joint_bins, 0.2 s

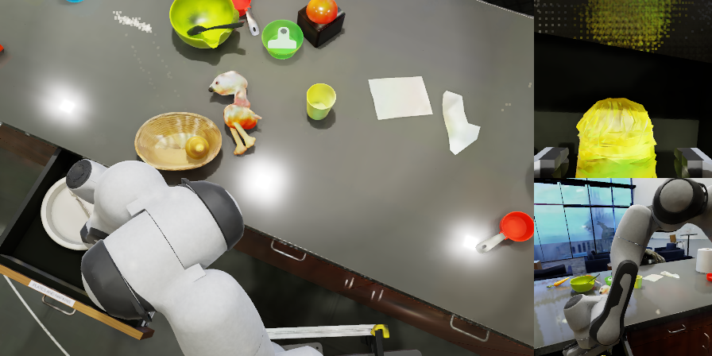R joints 19 38 16 -120 -30 144 125, 429 306 -64, -7 -19 -98, -36 -91 20, 77. Camera 146 -22 1004, 31 -2 -95, -8 -100 0

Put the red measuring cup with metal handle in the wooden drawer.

118 103 136 113 138 120 117 115
